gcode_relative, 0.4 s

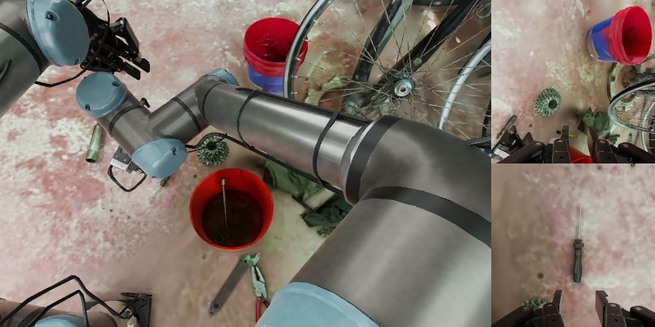R 419 188 106, 14 -8 -99, 48 88 0, 41. L 507 193 327, 3 -57 -82, 12 -81 57, 25. Camera 78 5 765, 42 -4 -91, -5 -100 2

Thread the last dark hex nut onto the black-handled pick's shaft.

M2
